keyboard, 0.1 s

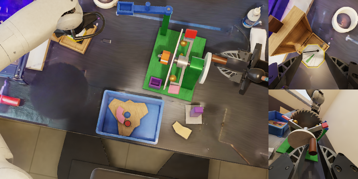R 245 909 309, -84 33 43, 24 -49 84, 30. L -192 997 438, -6 98 17, 96 1 29, 66. Camera 1068, 0 97 23, 100 0 0

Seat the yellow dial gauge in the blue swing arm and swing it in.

R> x1 L> d5 r8 s2 e4 x41
